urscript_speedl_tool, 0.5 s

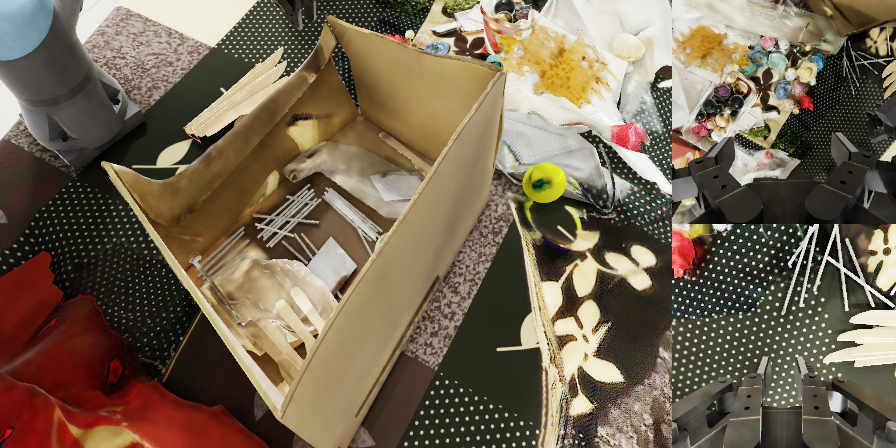R -54 534 662, 0 100 0, -70 0 -71, 23. L 173 285 658, 1 100 -3, -99 0 -12, 85. Camera 615, 0 89 45, 100 0 0

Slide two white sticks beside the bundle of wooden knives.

speedl(in_tool([0.001, 0.000, -0.001, 0.00, 0.00, 0.00]), a=5) # right
rq_move(187) # right
speedl(in_tool([0.000, 0.000, 0.000, 0.00, 0.00, 0.00]), a=5) # left
rq_move(0) # left
